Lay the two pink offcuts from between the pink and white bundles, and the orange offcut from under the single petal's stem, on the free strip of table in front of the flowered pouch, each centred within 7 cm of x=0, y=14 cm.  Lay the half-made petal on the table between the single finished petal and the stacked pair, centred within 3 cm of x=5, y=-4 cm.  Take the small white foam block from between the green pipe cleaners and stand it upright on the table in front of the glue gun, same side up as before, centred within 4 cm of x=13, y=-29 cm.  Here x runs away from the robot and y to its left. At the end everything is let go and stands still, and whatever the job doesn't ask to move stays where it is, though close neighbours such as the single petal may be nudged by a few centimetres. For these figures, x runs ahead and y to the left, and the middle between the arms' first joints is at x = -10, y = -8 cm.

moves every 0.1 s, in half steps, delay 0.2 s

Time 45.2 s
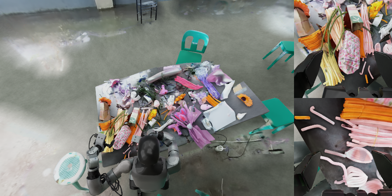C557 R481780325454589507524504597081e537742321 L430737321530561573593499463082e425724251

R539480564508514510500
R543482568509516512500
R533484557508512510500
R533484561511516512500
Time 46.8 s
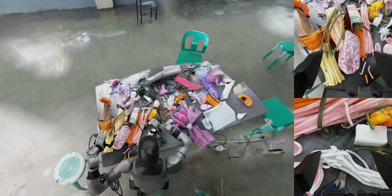C557 R509782357450580533560505580081e560737315 L430737321530561573593499463082e425724251

R522480539510512502500
R520478537510510502500
R518478535510508502500
R518476535512508503500
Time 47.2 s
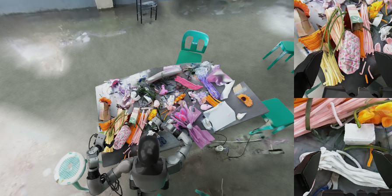C557 R512783361451579536564505577081e560737314 L430737321530561573593499463082e425724251

R520478535510510502500
R515478531510508502500
R511478528508506502500
R505476522510504502500
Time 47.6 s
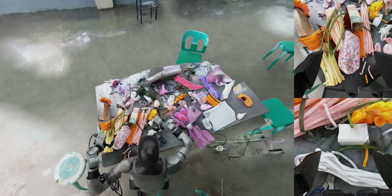C557 R514783363452579539567504575081e560737314 L430737321530561573593499463082e425724251

R505478522510504502500
R503476520510502502500
R505476520508502502500
R505482516506502500500
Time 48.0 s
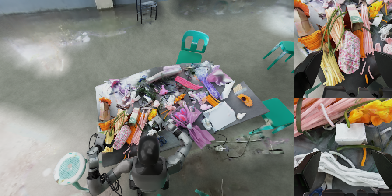C557 R515782364451577540567504574081e560737314 L430737321530561573593499463082e425724251

R502488510
R504494506
R502496502
hold
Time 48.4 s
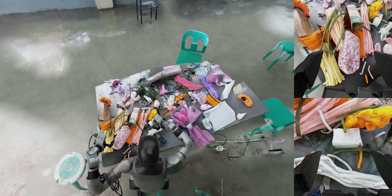C557 R515780366451576542567502574081e561736314 L430737321530561573593499463082e425724251

hold
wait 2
R489524513
R479546527
R476560535
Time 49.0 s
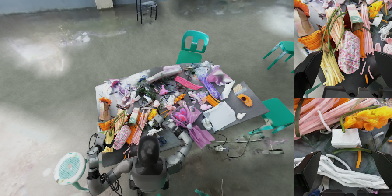C557 R514780366451577542567503574081e559737315 L430737321530561573593499463082e425724251

R480558535
R485548527
R487538521
R497524512502500498460
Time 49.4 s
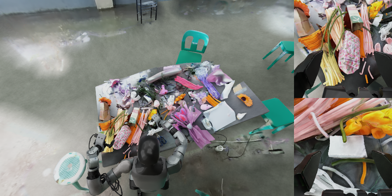C557 R509789372451576542568503574081e552740318 L430737321530561573593499463082e425724251

R498512506502500498460
R500504500502498498460
R498506496500498498460
R496506496500498498460
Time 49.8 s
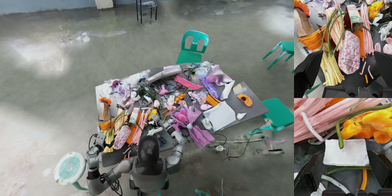C557 R509792373451576543568502573065e549742319 L430737321530561573593499463082e425724251

R498506496500498498460
R500494496
R500480494
R508470490
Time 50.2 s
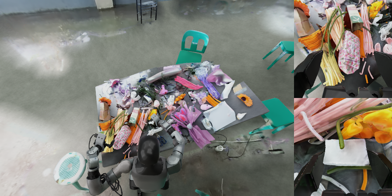C557 R509792373451576543568502573065e550741318 L430737321530561573593499463082e425724251

R509464486
R511456479
R515452477
R517442477
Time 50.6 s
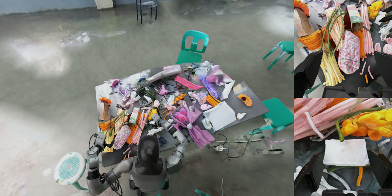C557 R511786372453577544568499574065e554739318 L430737321530561573593499463082e425724251

R513436477
R501454482
R498476490e504500498
R496492496e498508498
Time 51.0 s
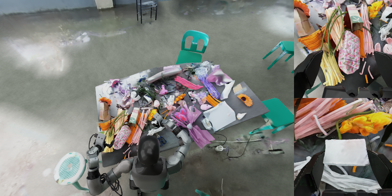C557 R514777368453577543567500574065e558735316 L430737321530561573593499463082e425724251

R500494502
R500496502
hold
hold
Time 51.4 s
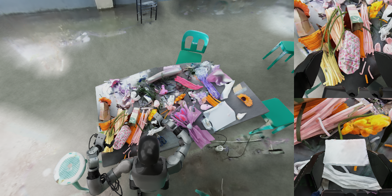C557 R514776368452577543567501574065e559735316 L430737321530561573593499463082e425724251

hold
hold
hold
R523500481
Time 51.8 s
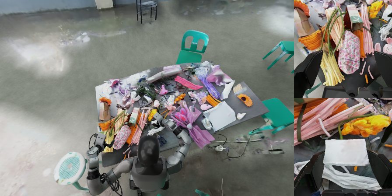C557 R514776368452576543568501574065e560736315 L430737321530561573593499463082e425724251

R546500460
R560498447
R547492444
R550490448
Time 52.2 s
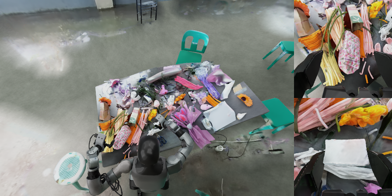C557 R523777361454578543568501573065e566735309 L430737321530561573593499463082e425724251

R546490446500496506490
R546494446500496506490
R546496448502498506490
R548498450
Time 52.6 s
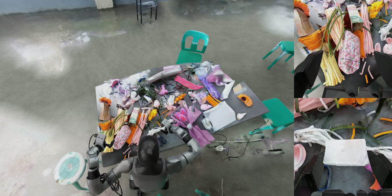C557 R534778351454578542568501573065e575731298 L430737321530561573593499463082e425724251

R548504454504498504490
R548512456
R548516458504498504490e511478445
R544522466506498502490e508486456
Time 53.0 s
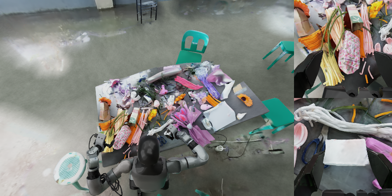C557 R542780342452578541568503573065e579727288 L430737321530561573593499463082e425724251

R539518478508498502490
R537518486508498500490
R533520484
R527516487
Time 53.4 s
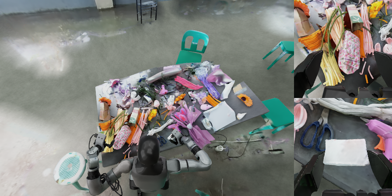C557 R549785336450576542568503574065e580725281 L430737321530561573593499463082e425724251

R520520491
R514522493
R510526492
R510524492
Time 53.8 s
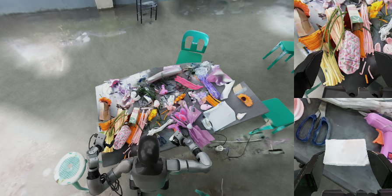C557 R551787335450575544567502574065e580726280 L430737321530561573593499463082e425724251

R510524492
R510524494
R508520494
R508514494498502498518
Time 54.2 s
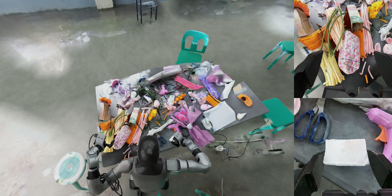C557 R552791335450575544567502574065e580728279 L430737321530561573593499463082e425724251

R508510492496502498518
R506508494498502498515
R508508492
R508508492
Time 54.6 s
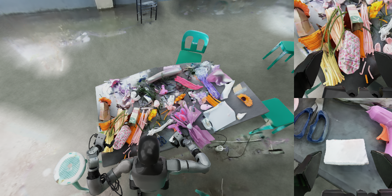C557 R552791335450575544567502574080e580729279 L430737321530561573593499463082e425724251

R506508492
R506504496
R506504496
R504502498
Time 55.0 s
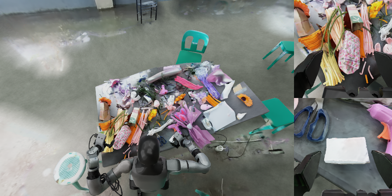C557 R552792334451575543568502574081e580729279 L430737321530561573593499463082e425724251

hold
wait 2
R510480492
R519460481
R521430479
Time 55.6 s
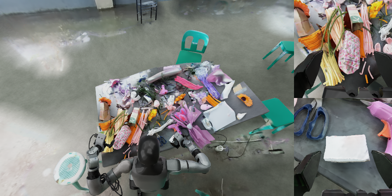C557 R554792333452577543568501573081e580725279 L430737321530561573593499463082e425724251

R511412487504500506500
R500402494504500510500
R494396504509500512500
R491428512509504512500
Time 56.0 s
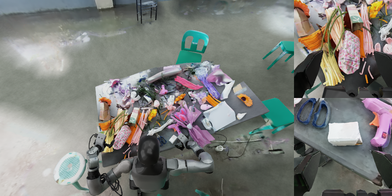C557 R560780327455580540567501574081e577710281 L430737321530561573593499463082e425724251

R498470502504508510500
R502498498500508506500
R504500498
R504500500
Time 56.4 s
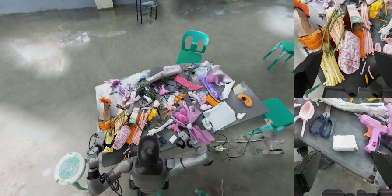C557 R558771328451576542567501574081e571698286 L430737321530561573593499463082e425724251

R506502500
R504502500
hold
hold
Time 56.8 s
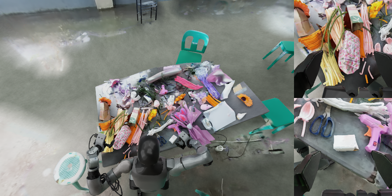C557 R558771328451576543568502574081e571698286 L430737321530561573593499463082e425724251

hold
hold
hold
hold
hold
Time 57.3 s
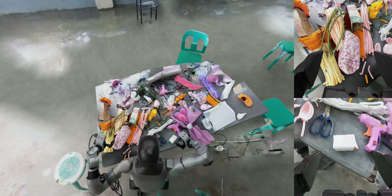C557 R558771328452576543568502573081e571698286 L430737321530561573593499463082e425724251

hold
hold
hold
hold
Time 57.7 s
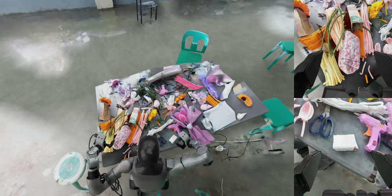C557 R558771328452576543568502573081e571698286 L430737321530561573593499463082e425724251

hold
hold
hold
hold
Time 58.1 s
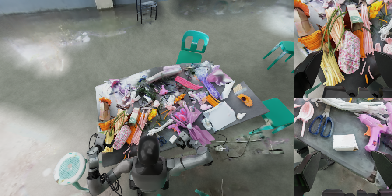C557 R558771328452576543568502573081e571698286 L430737321530561573593499463082e425724251

done
